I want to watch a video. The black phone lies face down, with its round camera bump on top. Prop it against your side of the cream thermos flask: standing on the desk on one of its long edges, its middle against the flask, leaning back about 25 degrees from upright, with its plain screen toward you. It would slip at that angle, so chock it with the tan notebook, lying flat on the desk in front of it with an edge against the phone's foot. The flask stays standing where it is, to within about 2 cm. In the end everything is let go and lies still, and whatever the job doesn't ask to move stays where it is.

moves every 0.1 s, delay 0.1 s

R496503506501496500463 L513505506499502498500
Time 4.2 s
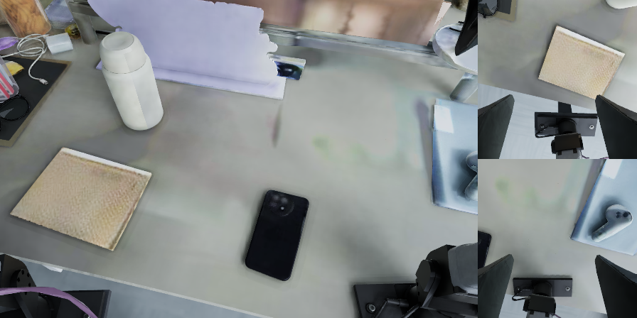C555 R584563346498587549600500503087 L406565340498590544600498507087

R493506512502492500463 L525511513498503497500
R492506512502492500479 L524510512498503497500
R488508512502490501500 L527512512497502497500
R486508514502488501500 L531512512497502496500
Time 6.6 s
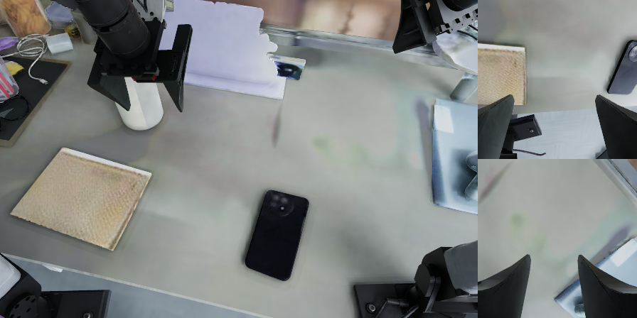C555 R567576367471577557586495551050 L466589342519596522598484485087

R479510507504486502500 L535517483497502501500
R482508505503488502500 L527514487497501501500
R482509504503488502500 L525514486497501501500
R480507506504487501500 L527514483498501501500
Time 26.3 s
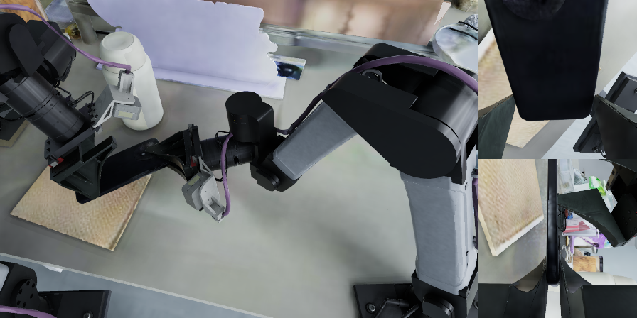C555 R458615335403511479485403520009 L438615322541591491542473414085

R496490509501504502492
R496489509501504502492
R496490510501504502492
R496490510501504502492 L496497496
R496489509501504502492 L492492492
R495490514496506501492 L485484485
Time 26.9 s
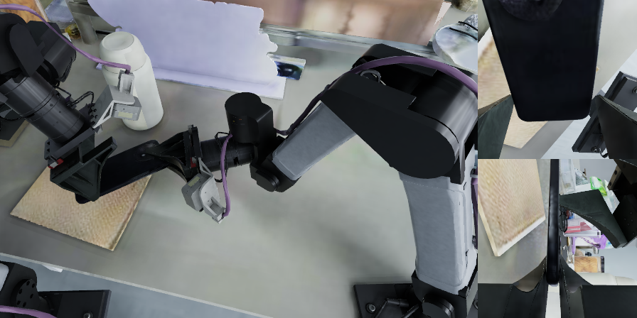C555 R458615334403511478485403520009 L438615321542590489542471414087

R495491520492509499492 L480476482
R494492527485512497492 L479473483505500500500
R496495535480517495492 L481475484505501501500
R494489534479517496492 L487485497507502501500
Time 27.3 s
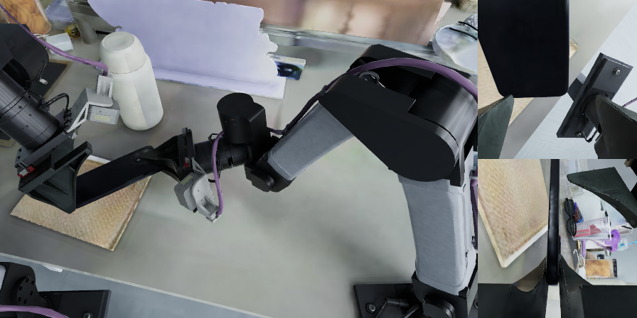C555 R456617334403513478480407530009 L433609313544589485542465416087

R493487529478515497492 L491492504506502502500
R493486526477514498492 L491498502504498505500
R492483524478514499492 L488500498503493507500
R492481523477514499492 L483505491501487512500
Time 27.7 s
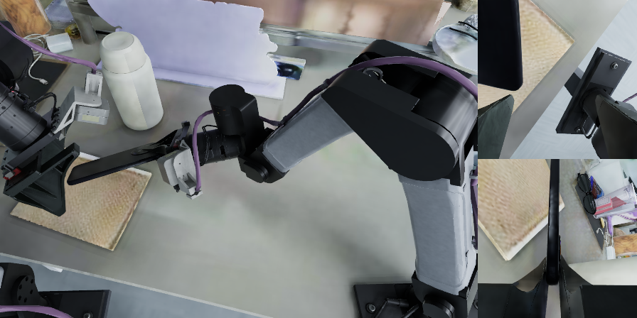C555 R455619339402517486478417551009 L432607311544589487541467415087

R493481522477514499492 L478511484498482516500
R493478521477515500492 L475515481497478518500
R493475520478515501492 L473516481497476519500
R493473520478515502492 L473516481497474519500
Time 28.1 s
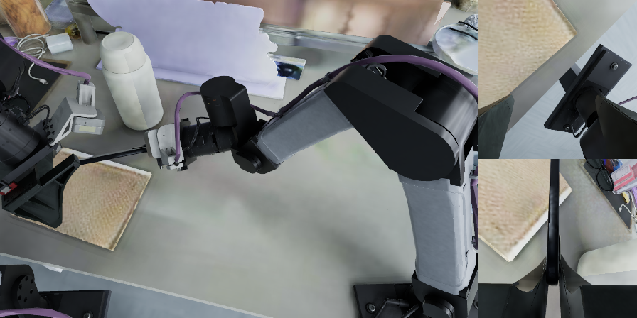C555 R454621343403523494480437575009 L429610306537593493556471422087

R493470520479515503492 L473516481497474519500
R492468519479515503492 L474517482498473519500
R493468518479516503492 L474517483499473519500
R493466518479516504492 L475519484499472519500
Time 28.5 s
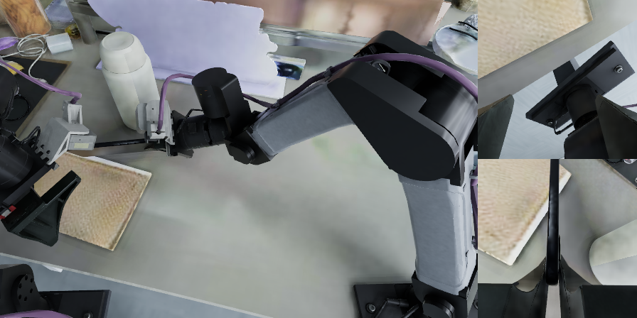C555 R453622346404528501489459591009 L424615300525597498575479438087

R493464517480516505492 L476520484499472519500
R492462517480516505492 L480524486500473518500
R492461516480516506492 L483528488501474517500
R492460516481516507492 L491528492501481514500
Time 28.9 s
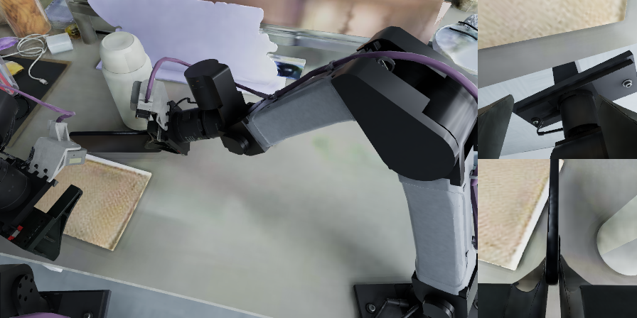C555 R453623348406533506499480598009 L421621296514599502589488455087

R492461516483514507492 L497525495500488511500
R493463515486512507492 L499520498500492509500
R494467517486512508492 L496512499500493507500
R495472518484512508492 L493507499499494507500
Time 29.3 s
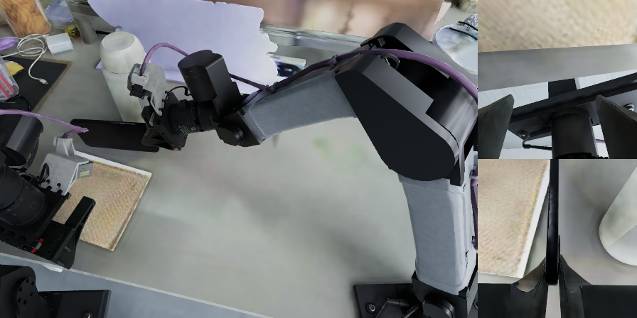C555 R452621349407536511513503599009 L423629295508600504594494467087

R495475517487509507492 L491504500500496507500
R497480517491507506492 L491503500500498507500
R498486517494505506492 L491503500501498506500
R498490515495503505492 L491503500501498506500
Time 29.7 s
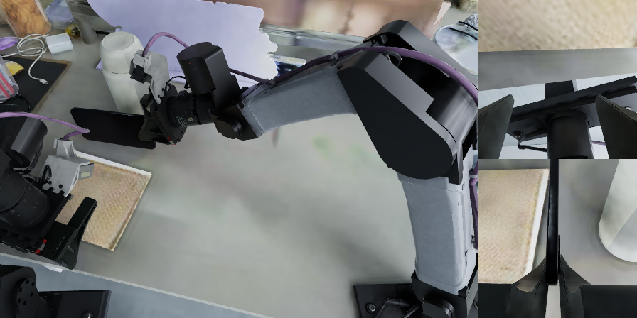C555 R451619351407535513520516597009 L423630294508600503595494469087

R497490514496502506492 L491503500501498506500
R496486514497501506492 L491502501501498506500
R496482513498501507492 L491502501501498506500
R495479511499501507492 L491502501501498506500
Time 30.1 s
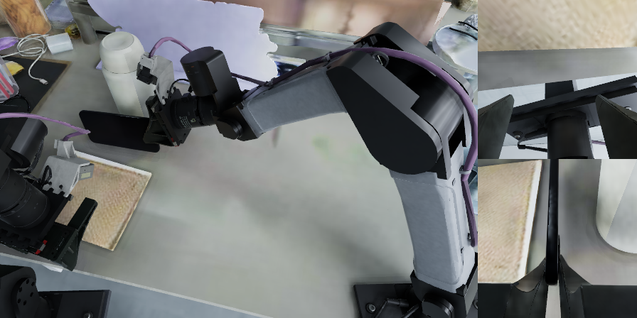C555 R452623353408536513522522595009 L423630294508600503595494469087

R495478510501500506492 L491502501501498506500
R495478509501500506492 L491502501501498506500
R495479509502500506492 L492502501501499506500
R495479509502500506492 L494501501501499504500
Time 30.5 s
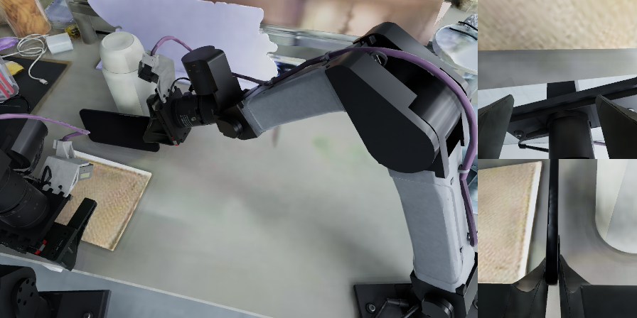C555 R452623353407536512522524594009 L422630294505600503595496470087

R496480510502500505492 L496500501
R496480510502501505492 L498500501
R496480510502501505492
R496480510502501505492
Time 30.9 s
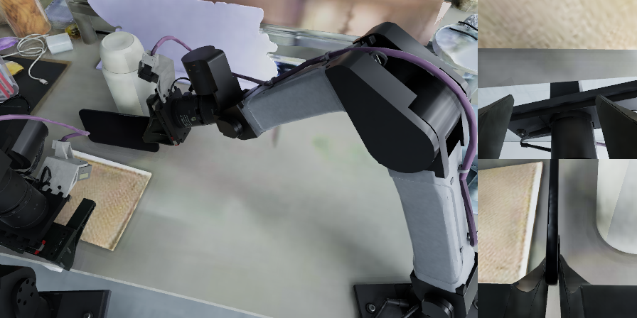C555 R452623353407536512522525594009 L421631294503600503596498471087

R496480510502501505492
R496480510502501505492
R496480510502501505492
R496482509502500505492
R498486506502500504492
R499492502
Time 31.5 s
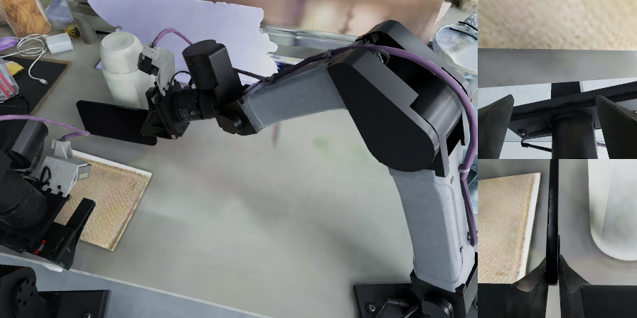C555 R451620355406532513522524595009 L421631294502600504596499471087

R499495499
R499495499
R499496499
R499496499
R499496499
R499496499
R499496499
R499496499
R500497499
R500497499
R500497499
R500497499
R500497500
R500497500
R500497500
R500497500
R500497500
R500497500
R500500501498500501492 L501504504
R500503503496500502492 L502508509
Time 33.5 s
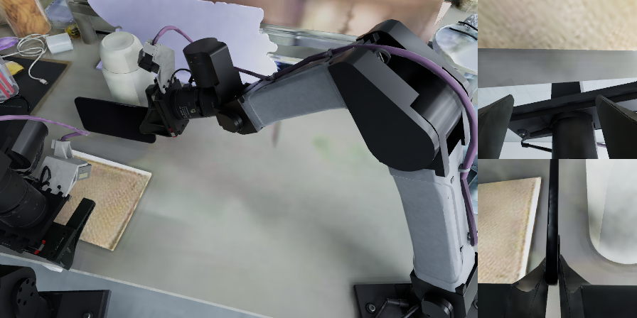C555 R451619355406531513521524595009 L421631295502600504596499471087

R501510506493500503492 L503511512498500500500
R503518509489500503492 L503513512496500500500
R504525508488500502492 L504509516498500500500
R505528505488500500492 L505504520500501500500
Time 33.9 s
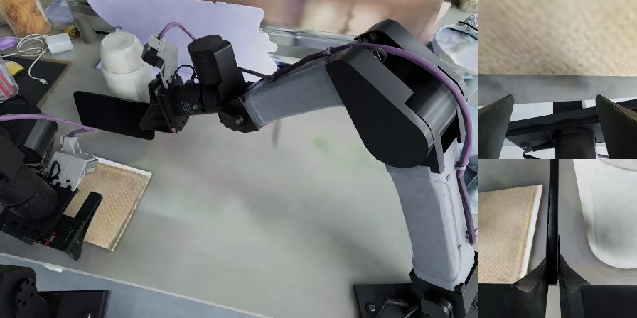C555 R451618357404527512520530593009 L422634300502600504596499471087

R503524503489499500492 L506499522
R502519502490499501492 L507496524502499500500
R501513502493499501492 L509495528502497500500
R501511501495500500492 L511496527502496500500
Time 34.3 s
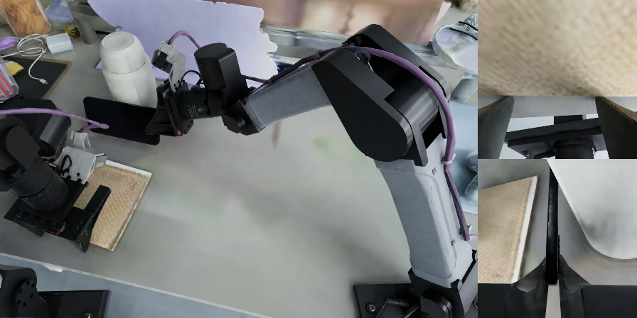C555 R452624359404527509519539590009 L423636304502600503595499470087

R500510500 L510497525502495499500
R500510501 L509497523502495499500
R500510501 L509497521502496499500
R500510501 L509497521502496499500
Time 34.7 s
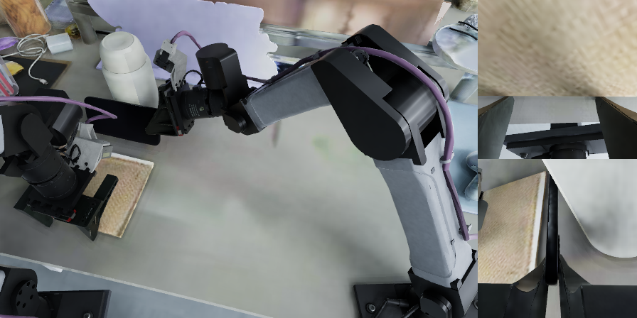C555 R452624359404526508519541589009 L425636309501600503596500474087

R500511501 L508498519503497499500
R500511501 L506498516503497499500
R500511501 L506498516502497499500
R500511501 L507499517502497499500
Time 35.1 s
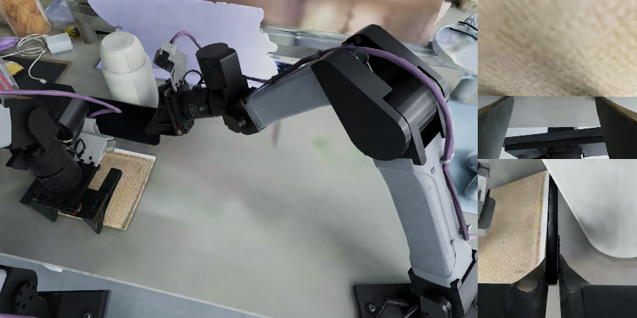C555 R452623359404526508519541589009 L426636312501600503597500476087

R500511501 L508499518502497499500
R501510501 L507499516502497499500
R501506501 L505499513502498499500
L504499511
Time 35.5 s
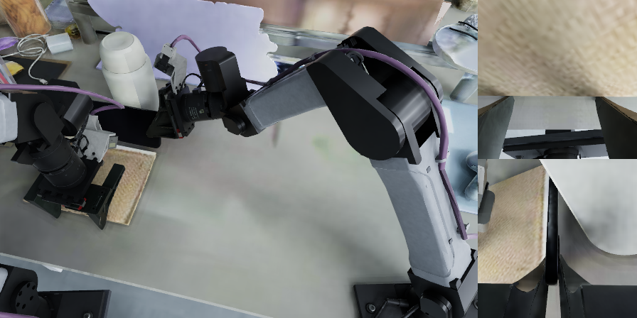C555 R452626359404527508519542589009 L427636314501600503597500477087

L504499511
L504499511
L504499511
L504499511
L504499511
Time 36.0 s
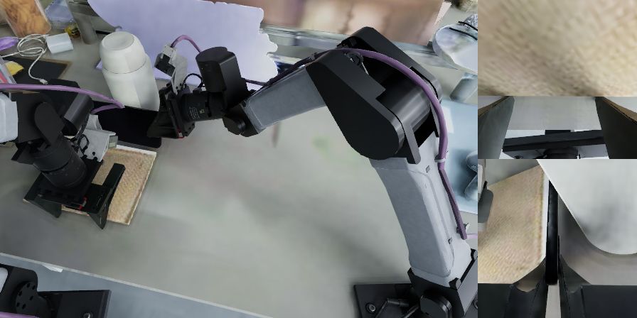C555 R452626359404527508519542589009 L427636314501600503597500478087

L504499511
L504499511
L504499511
L504499511
L504499511
R497501497500499500492 L505500513
R494502494501498500492 L506500515
R495503494 L506500515
R497503495 L505500513
R498503496 L504500511
R498502496 L504500511
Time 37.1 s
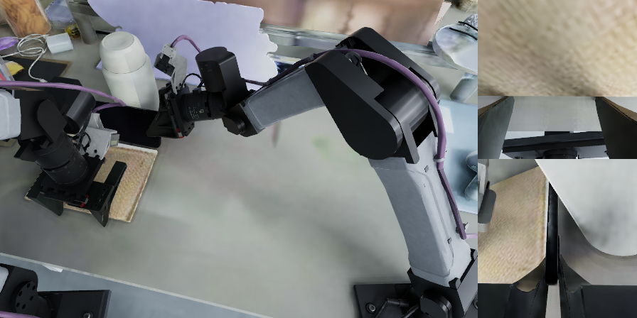C555 R452626359404527508519542589009 L428636315501600503598500478087

R498502496500499500532 L504500511
R498502496500499500532 L504500511
R499504496499500499524 L504500511
R501510494498500497500 L504500511
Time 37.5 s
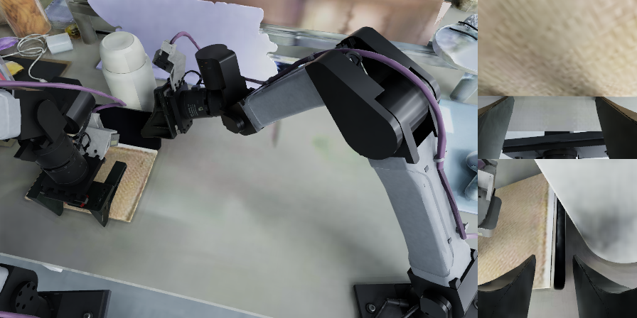C555 R451624360403524507517540590039 L428636315501600503598500478087

R501510494498500497500 L504500511
R502511494498500497500 L504500511
R501510494498500497500 L504500511
R502511494498500497500 L504500511
R502511495498500497500 L504500511
R506509495498500497500 L504500511
R510508495498501497500 L504500511
R517506494498501497500 L504500511
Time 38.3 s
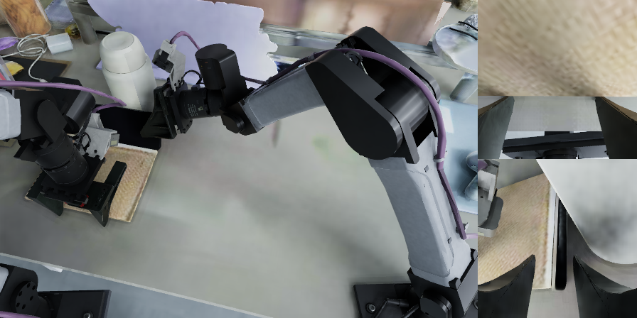C555 R451624359403524507516541590040 L428636315501600503598500478087

R524504492498500497500 L504500511
R531499492498500497500 L503494505
R532490493 L502489500
R528483492 L496477495503499499500
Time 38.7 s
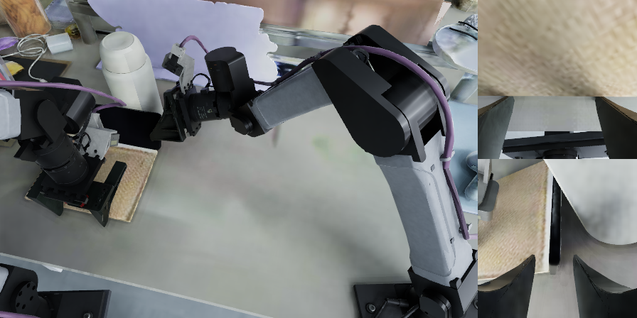C555 R456625359404526506517543589040 L428636315501600503598500478087

R525482490 L489466491505499498500
R520489490 L490469496506500497500
R518491490 L486469506509501497500
R516493490500500497500 L484471510508502497500
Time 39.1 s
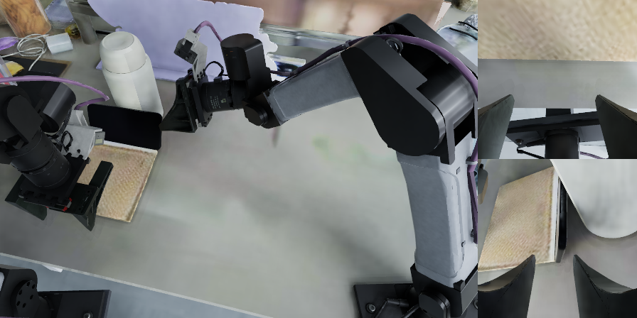C555 R462618359403524506516542589040 L425628310501600505598500480087

R515492490500500497500 L483470511509502497500
R514492491500500497500 L486473511508503497500
R512495491500500497500 L491478510507504497500
R513494491500500497500 L488476507507504498500
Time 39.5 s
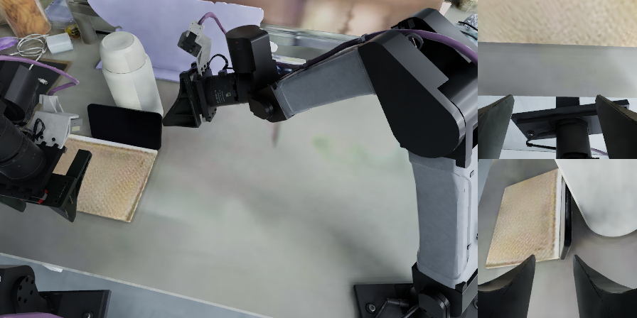C555 R464615359403524506516542589040 L420622311502599510598500481087

R514492490499500497500 L484471505508503498500
R513494491 L488475507508503498500
R511498492 L495483508506504498500
R510505491500501497500 L500490506503504498500
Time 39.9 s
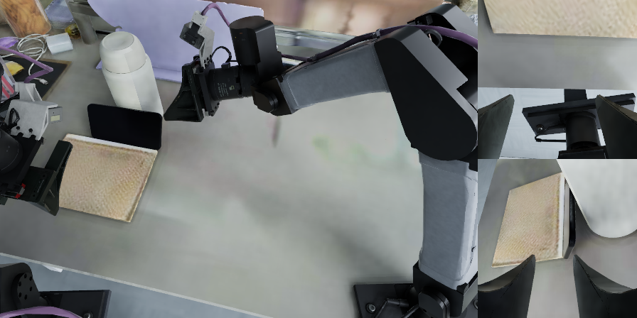C555 R465610359403524506516542589040 L415616311502599516598501481087

R509508491499501496500 L500492505502502498500
R509507491499501496500 L500492506503501498500
R508506492500501497500 L500492506503501498500
R508505492500501497500 L500492505503501498500
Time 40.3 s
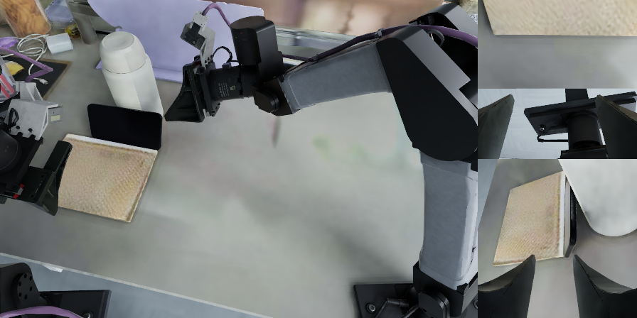C555 R466610358403524506516542589040 L415616311503599516598500479087

R508505492500501497500 L500492505503501499500
R508505493500501497500 L500492505
R508505493500501497500 L500492505
R508505493500501497500 L500492505
R508505493500501497500 L500492505
R508505493500501497500 L500493505
R506504495 L500495503
R504503497 L500498501
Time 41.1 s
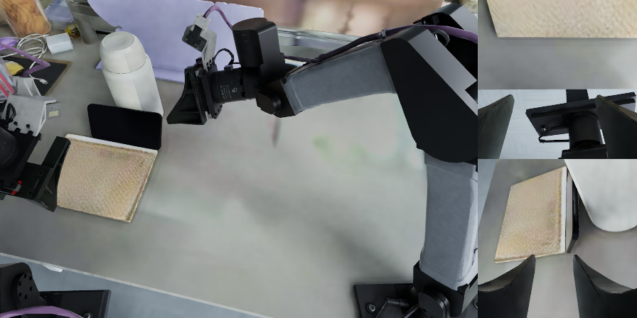C555 R467611357403525506516542589040 L415614312504598518598500478087

R502503499
R501502500
hold
hold
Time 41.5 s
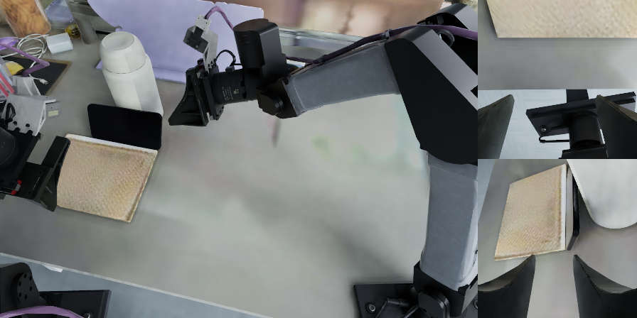C555 R467611356404526506517542589040 L415614312504598519598500478087

hold
hold
hold
hold
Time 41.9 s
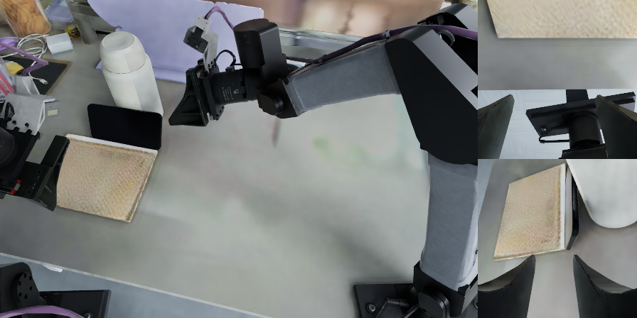C555 R468611357404526506517542589040 L415614312504598519598500478087

hold
hold
hold
hold
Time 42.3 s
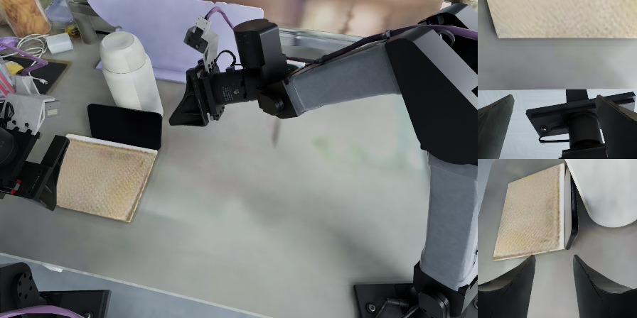C555 R468612357404526507518542589040 L415614312504598519598500478087

hold
hold
hold
hold
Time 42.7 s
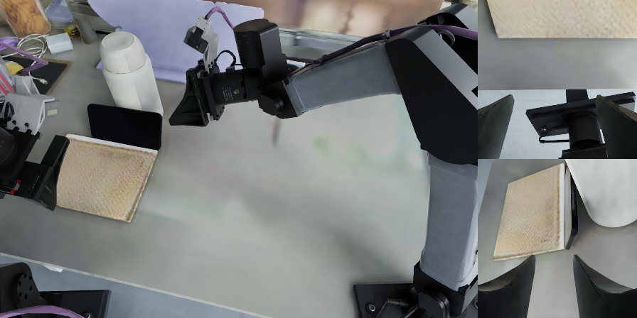C555 R468612357404526507518542589040 L415614312504598519598500478087

hold
hold
hold
hold
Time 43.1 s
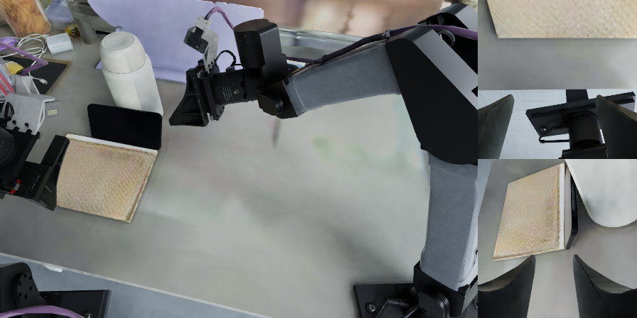C555 R468612357404526507518542589040 L415614312504598519598500478087

done
